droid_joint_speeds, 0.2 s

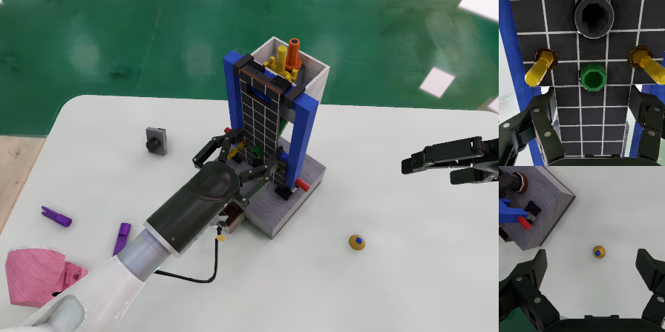R joints 134 -33 -97 72 -68 -72 104, 463 -260 224, 27 36 -89, 1 -93 -37, 92. L joints -63 61 85 -55 -54 50 -88, 544 -7 198, 76 -65 0, 65 76 0, 72. Camera 238 -3 651, 49 4 -87, 2 -100 -3

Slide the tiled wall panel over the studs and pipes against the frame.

[0.00, 0.00, 0.00, 0.00, 0.00, 0.00, 0.00, 0.02, -0.02, 0.02, 0.01, 0.04, 0.01, 0.00, -0.03, 0.38]
